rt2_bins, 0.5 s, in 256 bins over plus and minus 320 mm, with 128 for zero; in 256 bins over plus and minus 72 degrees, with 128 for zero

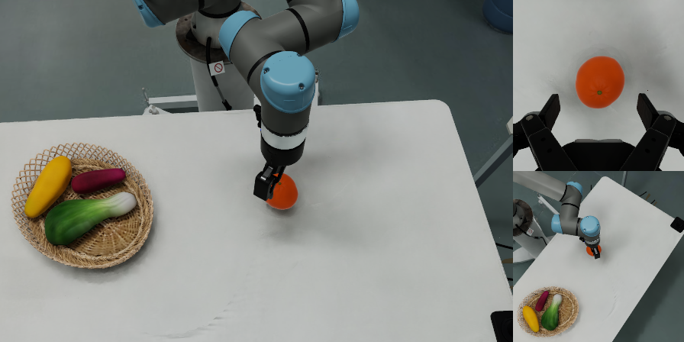R 410 323 91, 0 0 -100, -99 14 0, 89. Camera 809 438 887, -44 -18 -88, -39 92 1

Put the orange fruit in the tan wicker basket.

0 128 128 120 128 128 128 1
